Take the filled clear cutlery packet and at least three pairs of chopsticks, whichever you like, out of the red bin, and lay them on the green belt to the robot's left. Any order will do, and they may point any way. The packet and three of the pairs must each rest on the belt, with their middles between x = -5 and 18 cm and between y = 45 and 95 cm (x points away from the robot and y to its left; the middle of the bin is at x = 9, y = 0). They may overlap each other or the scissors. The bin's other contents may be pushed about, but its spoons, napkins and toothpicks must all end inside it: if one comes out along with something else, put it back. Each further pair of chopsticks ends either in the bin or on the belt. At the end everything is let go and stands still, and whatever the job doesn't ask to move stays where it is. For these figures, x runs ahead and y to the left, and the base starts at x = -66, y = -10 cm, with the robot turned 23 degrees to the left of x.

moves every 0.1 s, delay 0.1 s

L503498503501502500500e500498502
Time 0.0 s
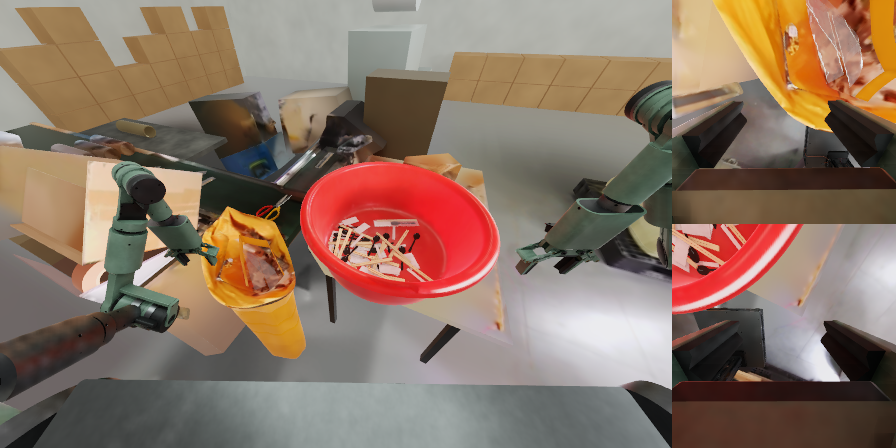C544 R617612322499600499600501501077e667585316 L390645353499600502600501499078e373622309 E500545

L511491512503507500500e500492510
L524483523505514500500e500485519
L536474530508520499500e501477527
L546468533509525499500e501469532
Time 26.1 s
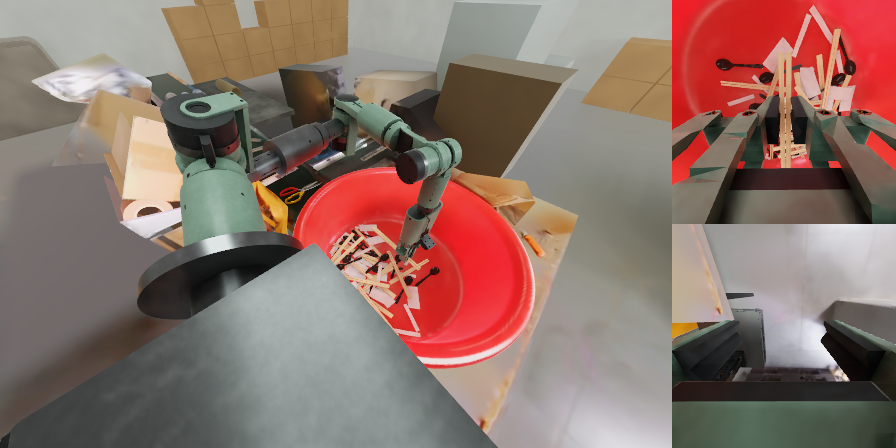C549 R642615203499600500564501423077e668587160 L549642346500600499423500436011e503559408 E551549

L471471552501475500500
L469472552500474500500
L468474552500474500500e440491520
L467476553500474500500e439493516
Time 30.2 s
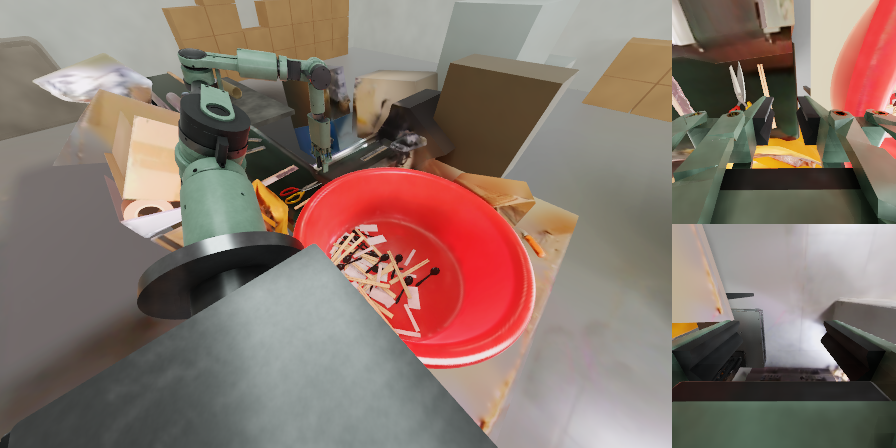C549 R642615203499600500564501423077e668587160 L484630442500600500556500417026e413538416 E551549

L537475457500529500500
L540485453500531499500
L539498453500532499500
L539507453500532500500
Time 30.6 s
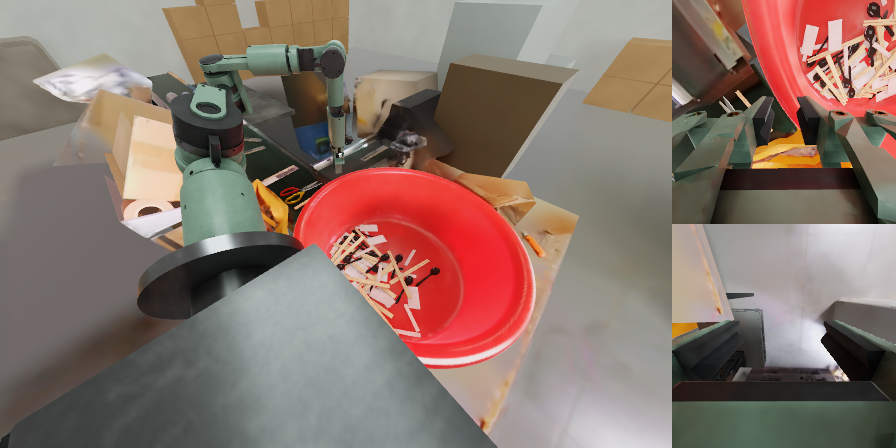C549 R642615203499600500564501423077e668587160 L498621425500600500520500402026e422541419 E551549

L537515454500532500500
L537519455500532500500
L535524456500532500500
L535527457500532500500
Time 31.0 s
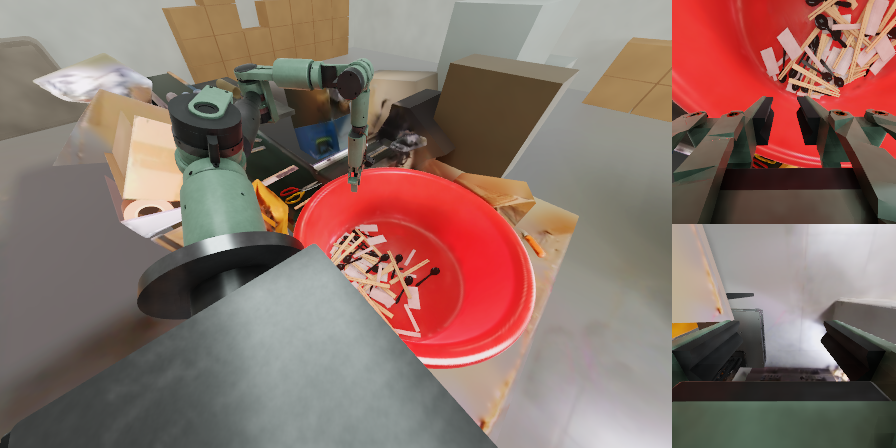C549 R642615203499600500564501423077e668587160 L517627403501600500465500406026e443548424 E552549

L535529457500532500500
L534531456500532500500
L533534456500530500500
L534535457500529500500
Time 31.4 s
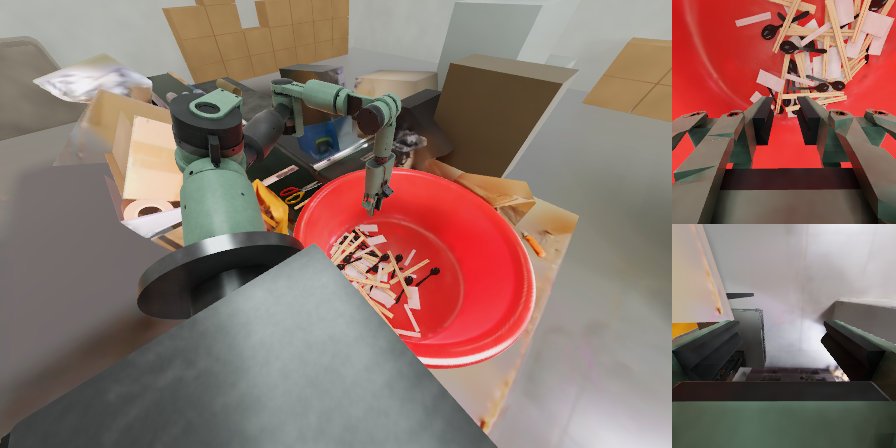C549 R642615203499600500564501423077e668587160 L532640385501600500425501434026e465557423 E552549

L533535458500527500500
L533536457500525500500
L531535459500518500500e547529476
L530532461500510500500e543528474
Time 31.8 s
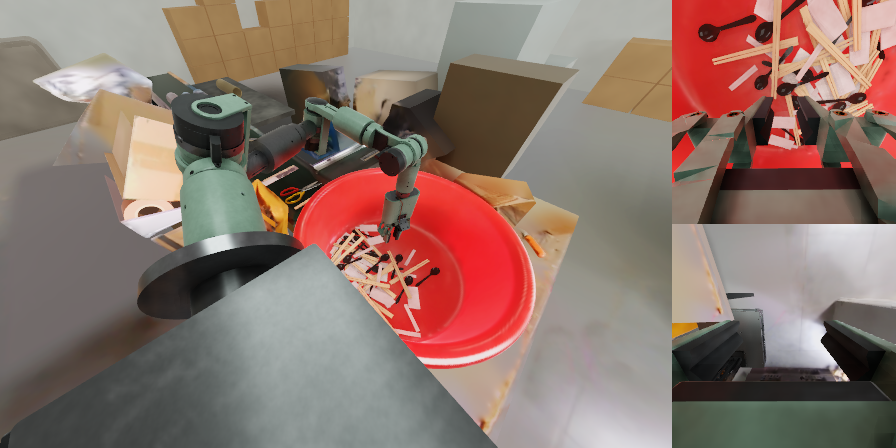C549 R642615203499600500564501423077e668587160 L546656367501600500405501468026e486567416 E552549

L524525468500505501500
L518518476
L509509488
L502502497
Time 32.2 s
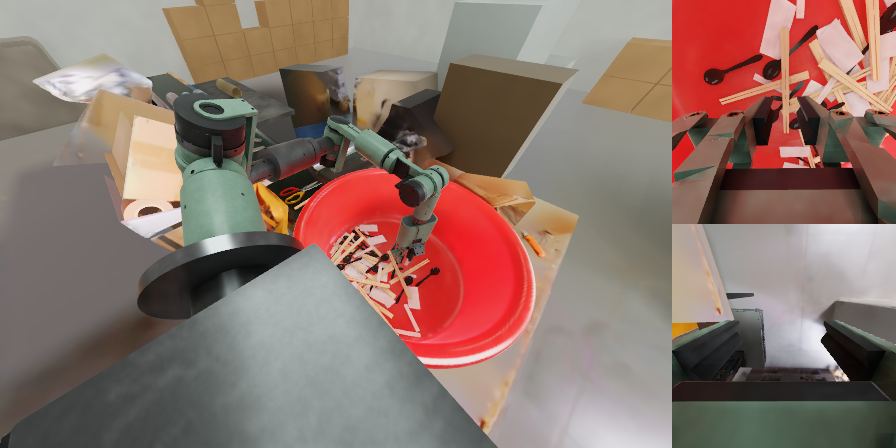C549 R642615203499600500564501423077e668587160 L555665355500600500403500475026e500575407 E552549

hold
hold
L498509501
L497518503
L496525504500499500500
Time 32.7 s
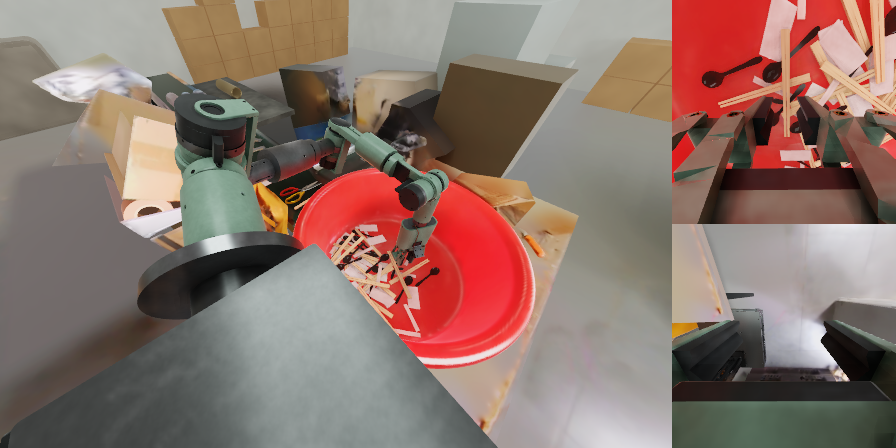C549 R642615203499600500564501423077e668587160 L556668354500600500403500475026e500576406 E552549

L497528504
L497528503
L498528501
L499523500
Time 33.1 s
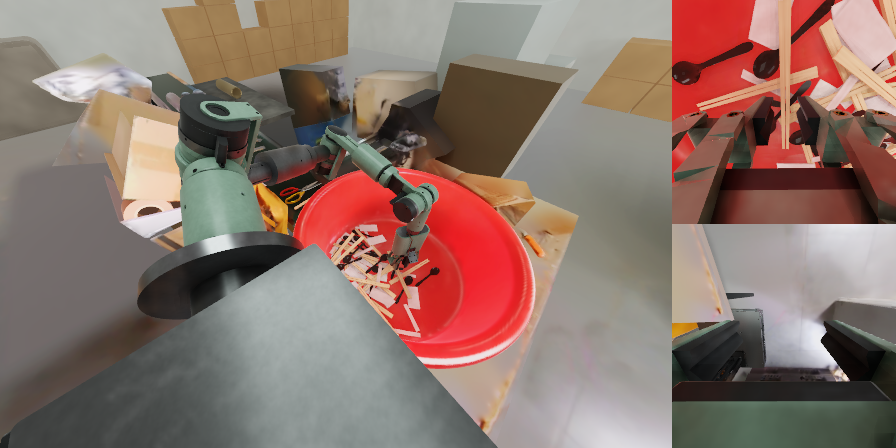C549 R642615203499600500564501423077e668587160 L555678356500600500404500473026e497581406 E552549

L500519500
L500514500
L499510500
L500505500500500500483
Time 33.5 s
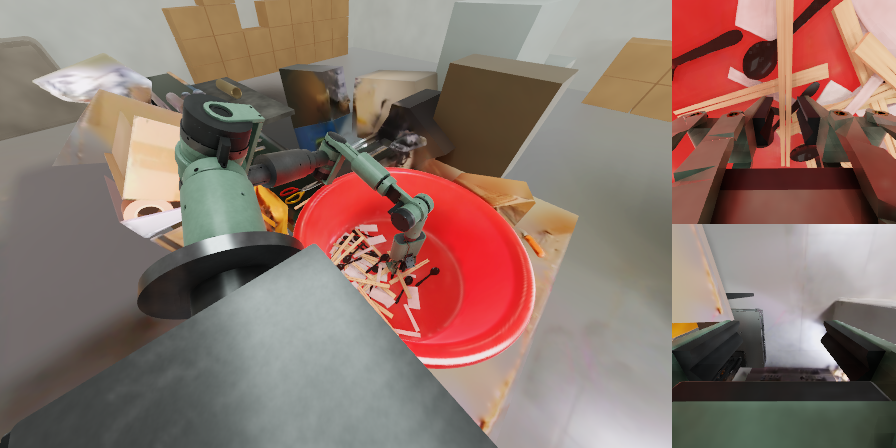C549 R642615203499600500564501423077e668587160 L554687357500600500404500473026e496586405 E552549

L500501500500500500483
L500500500500500500490
hold
hold
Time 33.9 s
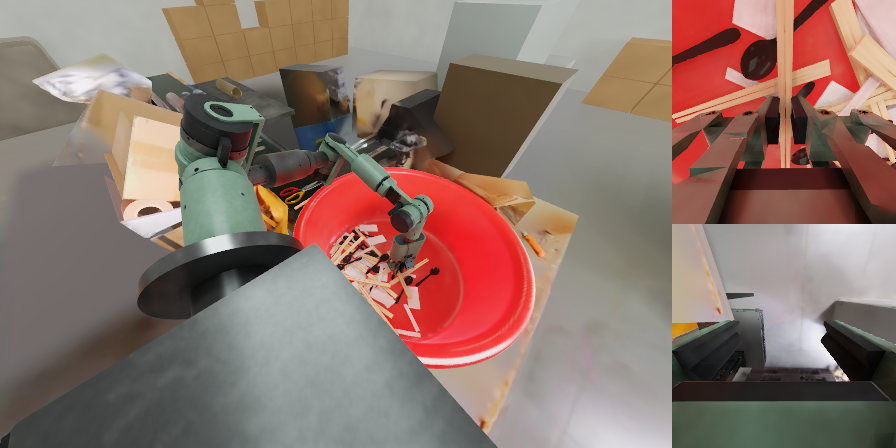C549 R642615203499600500564501423077e668587160 L554688356500600500404500473011e496586404 E552549

hold
L500493500
L500486500
L500474500
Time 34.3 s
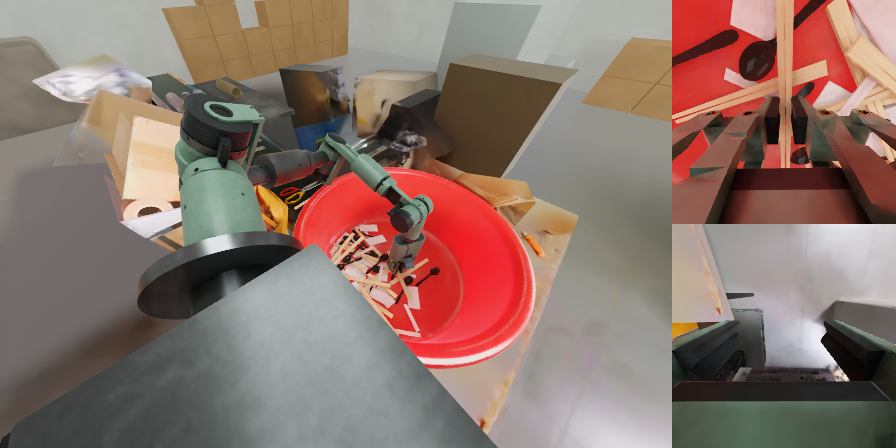C549 R642615203499600500564501423077e668587160 L554686356500600500403500474012e497585405 E552549

L501464500
L501460500
L501459501
L501467501
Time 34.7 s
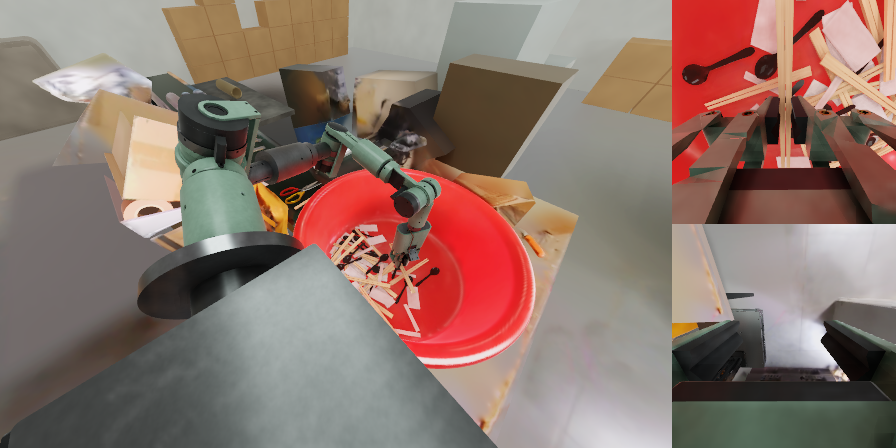C549 R642615203499600500564501423077e668587160 L554671356500600500403500474012e498578407 E552549

L501476500
L501488500
L500498500
hold
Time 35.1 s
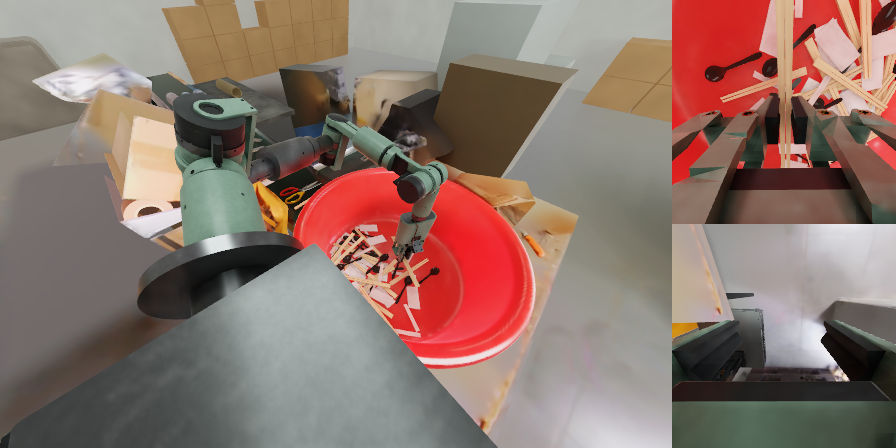C549 R642615203499600500564501423077e668587160 L555663356500600500403500474012e498573408 E552549

hold
L495489508
L490479516
L483469526500495499500
L477462533500490499500
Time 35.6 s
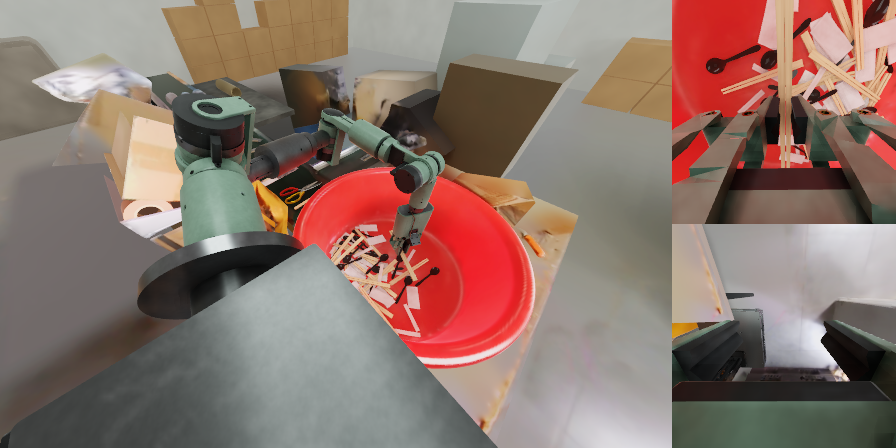C549 R642615203499600500563501423077e668587160 L551657360500600500404500472012e493570412 E552549

L473460538501485499500
L471461540501481499500
L468465542500480499500
L465467543500478499500
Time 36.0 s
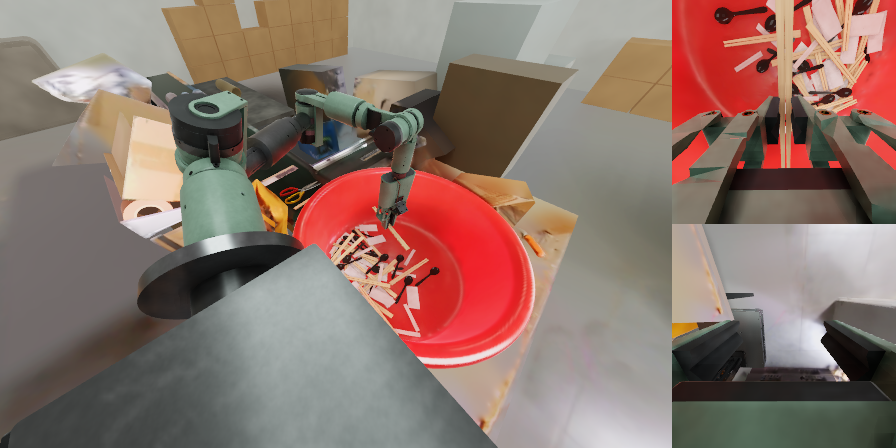C549 R642615203499600500564501423077e668587160 L539640377502600501413502450012e475559420 E552549

L463471544501477499500
L462474544501477499500
L460477544500476499500e441488502
L458480544500475499500e440488497
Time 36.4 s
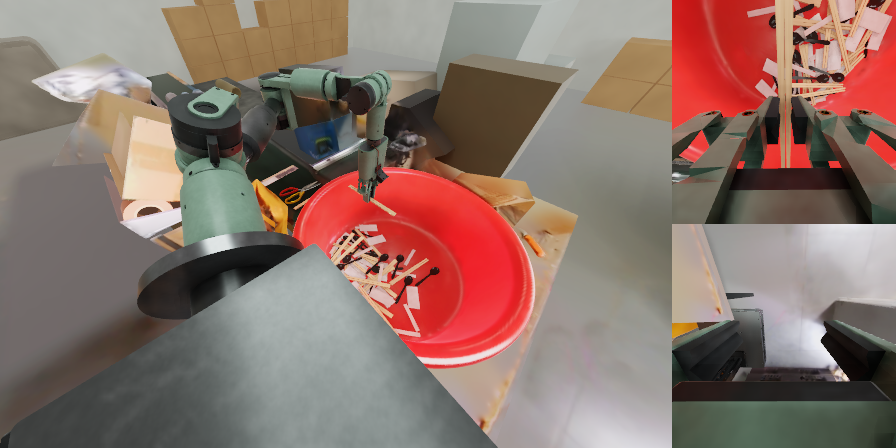C549 R642615203499600500564501423077e668587160 L523627395503600502436504423012e451551424 E552549

L456484544500474499500
L456486544500474499500
L455490544500474499500
L454493544500473498500
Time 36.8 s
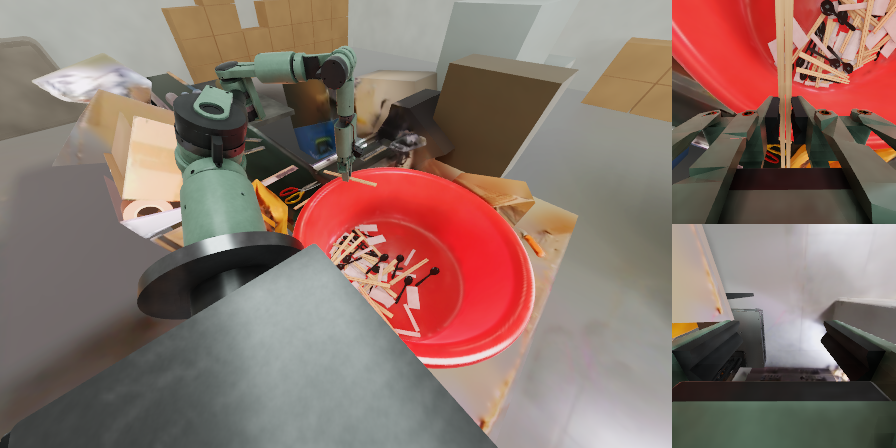C549 R642615203499600500564501423077e668587160 L505621415503600503470504405012e427544421 E551549

L453497544500474498500
L452499544500474499500
L452502543499474499500
L453506542499475498500
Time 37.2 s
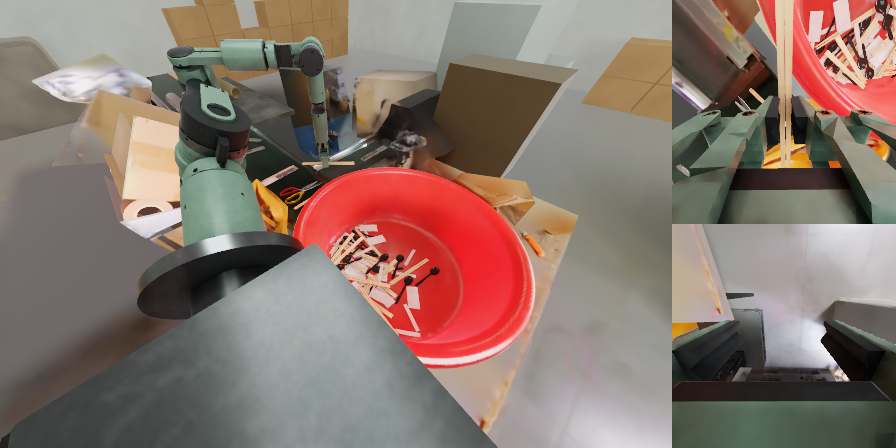C549 R642615203499600500564501423077e668587160 L485619434505600505510504401012e407535412 E551549

L453510542500476499500
L452513542500476499500
L454518540500477498500
L455521539500479498500
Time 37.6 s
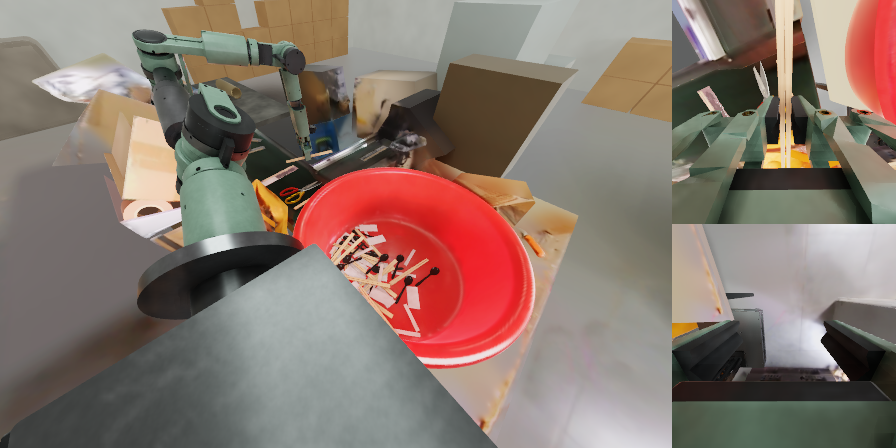C549 R642615203499600500564501423077e668587160 L465624452506600506545503411012e398527405 E551549

L456526537499480499500
L457530536499481499500
L461536533500488499500
L464540530500494499500
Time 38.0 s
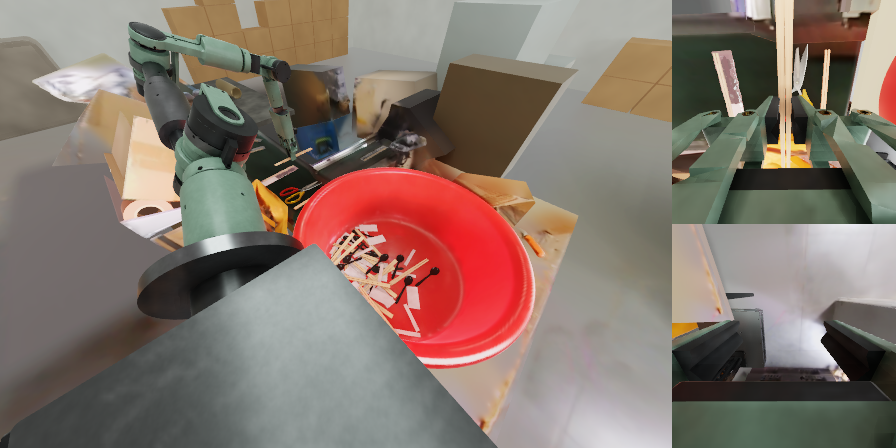C549 R642615203499600500564501423077e668587160 L446636469506600507568501427012e398525405 E551549

L468545526500497499500
L473549523
L480548517
L487546512
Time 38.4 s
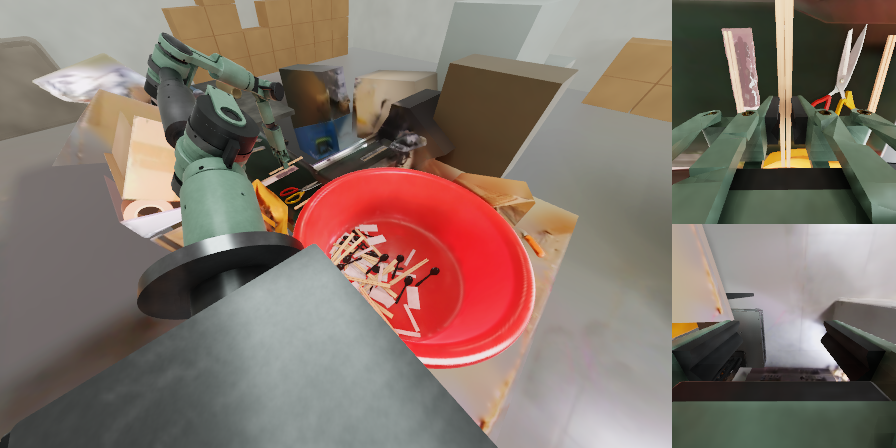C549 R642615203499600500564501423077e668587160 L434653479507599507571500429012e405530410 E551549

L493539507
L496533503
L498523501
L499516499
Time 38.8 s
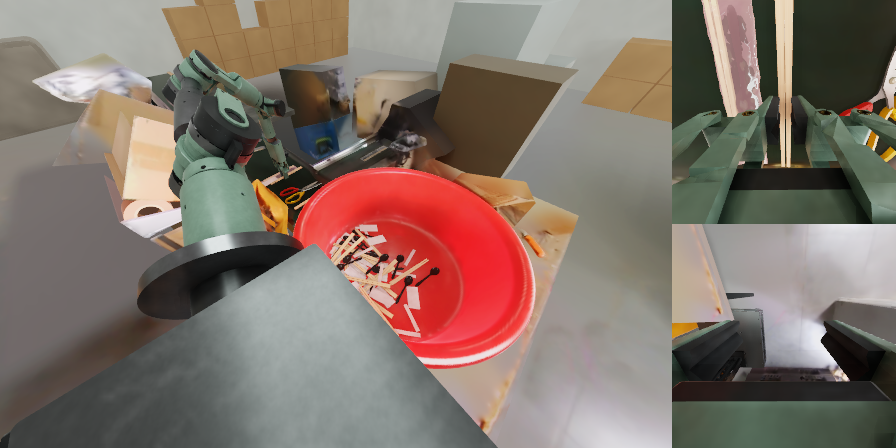C549 R642615203499600500564501423077e668587160 L430671482507600507571500429012e414540416 E551549

L500509499500500500515
L500502500500500500515
L500500500500500500512
hold
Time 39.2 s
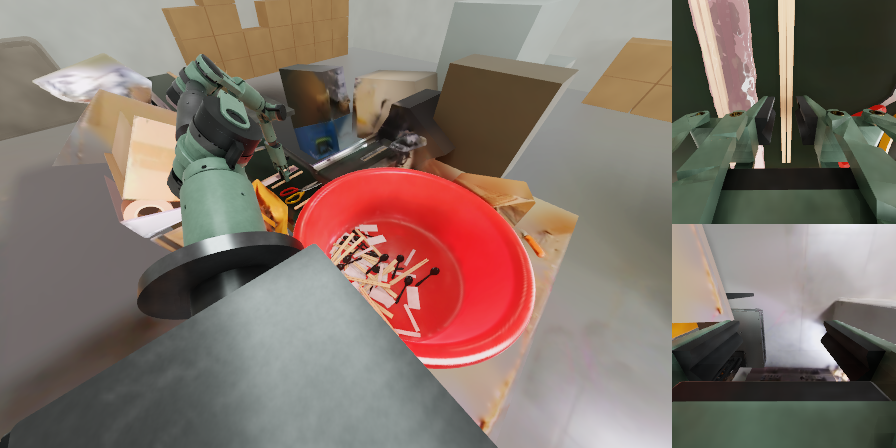C549 R642615203499600500564501423077e668587160 L430674482507600507571500430024e415541417 E551549

hold
hold
L501485499
L503471498
L514459490
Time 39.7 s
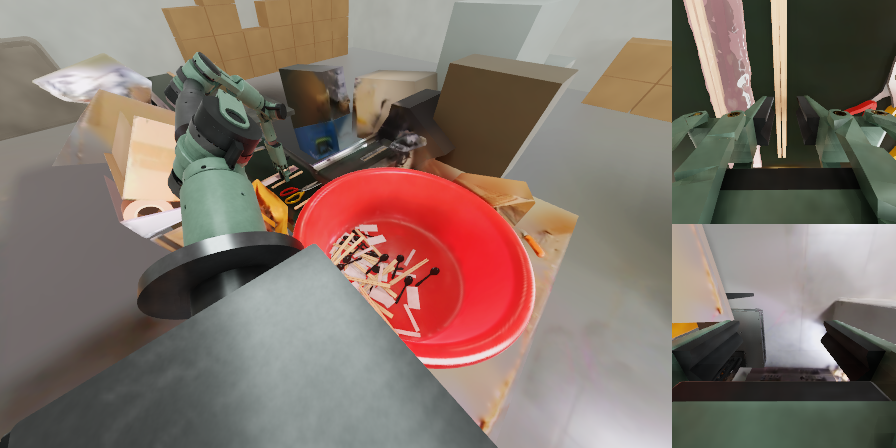C549 R642615203499600500564501423077e668587160 L430671481507600506571500430025e413539416 E551549

L524452480
L531452475
L535455470
L539459468
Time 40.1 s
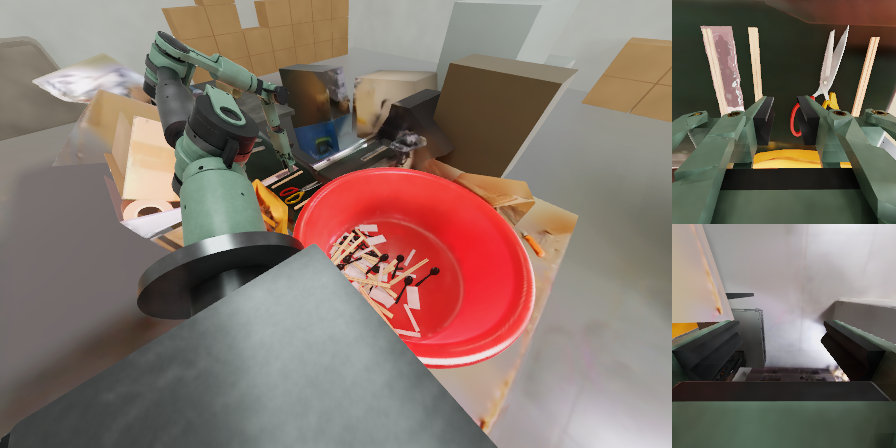C549 R642615203499600500564501423077e668587160 L440654473507600506572500430025e404530409 E551549

L541463467
L542467465500503501500
L544470463500504501500
L546473462500504501500
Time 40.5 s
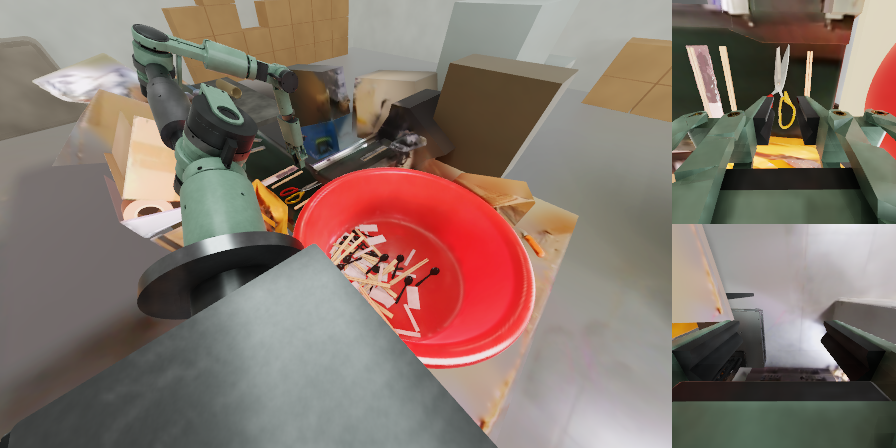C549 R642615203499600500564501423077e668587160 L459636456506600506571500429025e399526405 E551549

L546475461500503501500
L547478461500503501500
L549481461499504500500
L550484460499505500500
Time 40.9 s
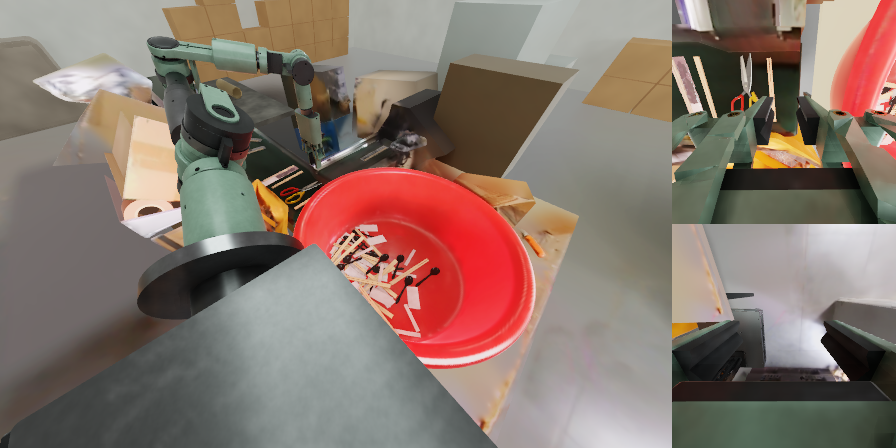C549 R642615203499600500564501423077e668587160 L479625439505600505568501427025e404532410 E552549

L550486458500505501500
L551489458500504501500
L552492458499504500500
L552497457499505500500
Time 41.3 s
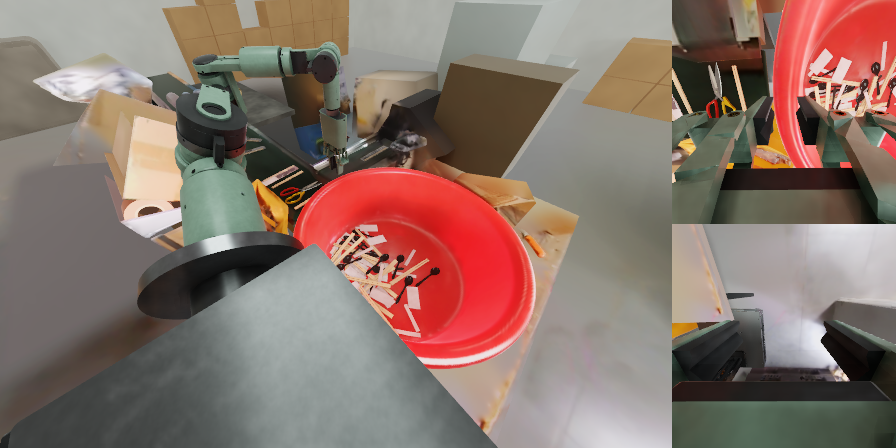C549 R642615203499600500564501423077e668587160 L498621423503600504565501424025e418541418 E552549

L551500457500505501500
L552505457500505501500
L552509457499505500500
L550514457499504500500
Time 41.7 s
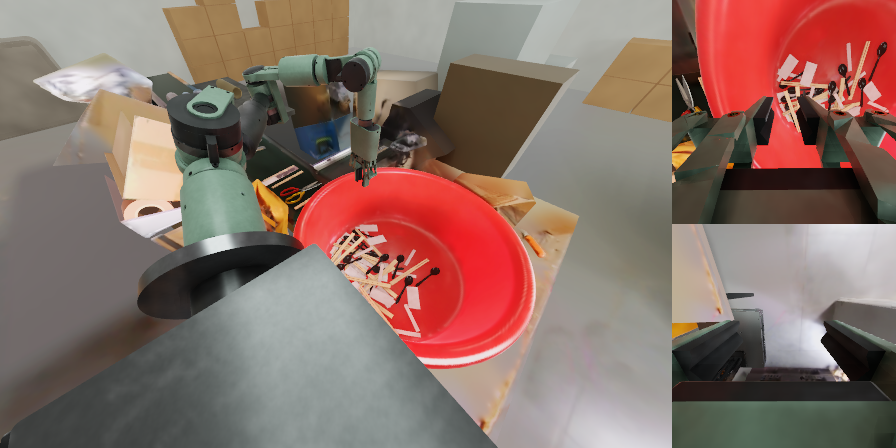C549 R642615203499600500564501423077e668587160 L523621403503600503560501420025e449549424 E552549

L548518458499504501500
L547524460499504501500
L546529460499504500500
L542534462500504501500
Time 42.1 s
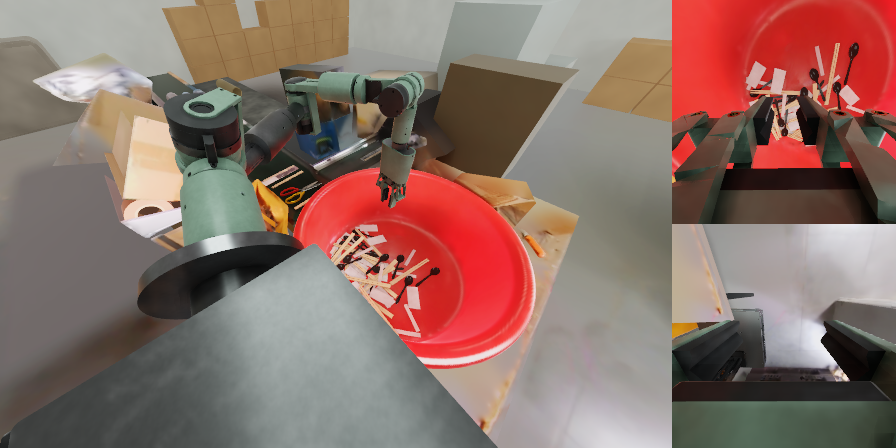C549 R642615203499600500563501423077e668587160 L541629387502600502557500418025e472554422 E552549

L541538464500503501500
L538543466499503501500
L535546469
L531548472499502500500
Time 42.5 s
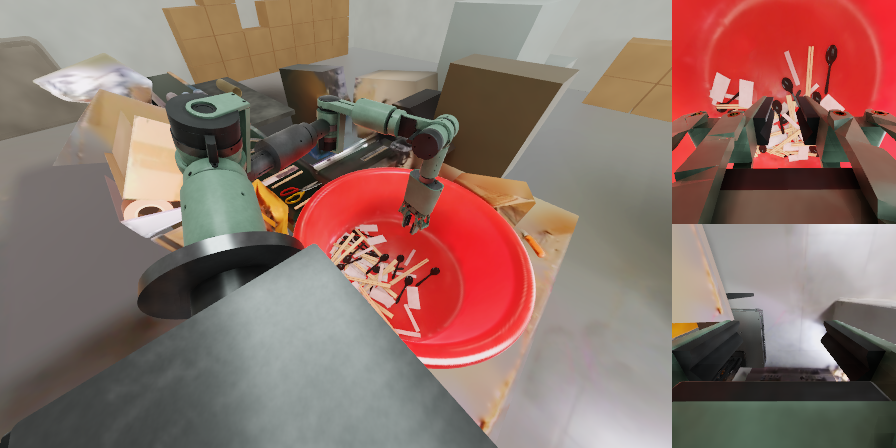C549 R642615203499600500563501423077e668587160 L561647371501600501553500415025e495564412 E552549

L527549474
L519540481
L513530487
L507516493
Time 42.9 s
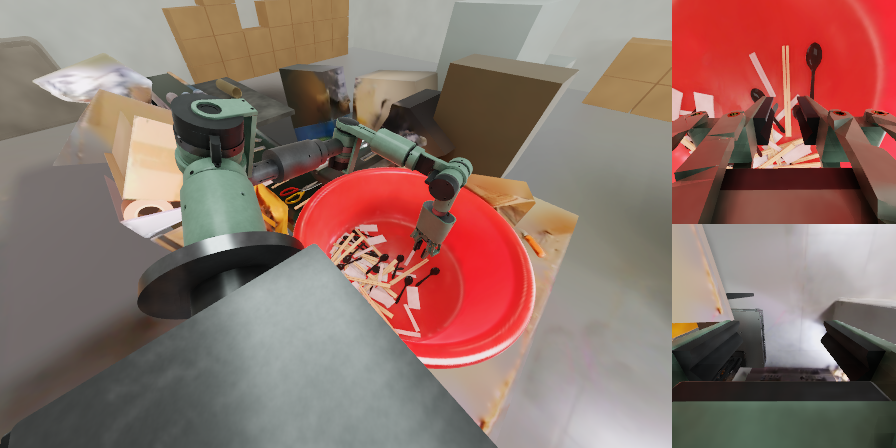C549 R642615203499600500563501423077e668587160 L572666361501600500551500414025e506574403 E552549

L501504497
hold
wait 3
L500512500500499501507
L500524500500498501507
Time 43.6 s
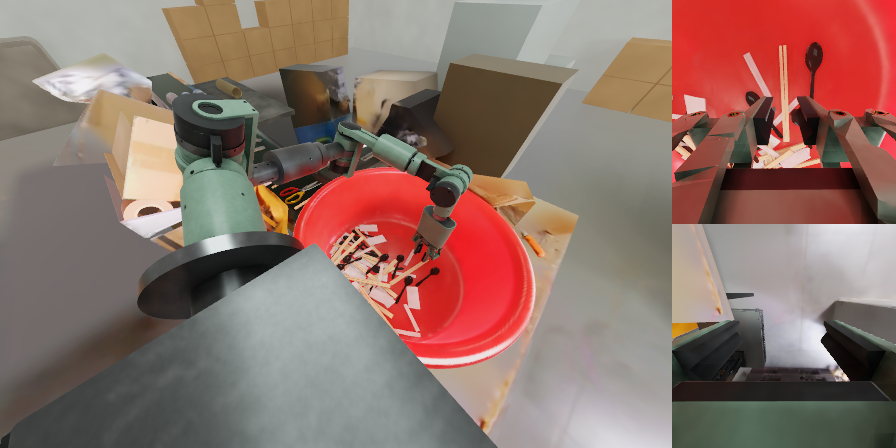C549 R642615203499600500563501423077e668587160 L572669361501600500552500415026e507577401 E552549

L499531500500498500505
L499535500
L499532500
L499527499499499501500
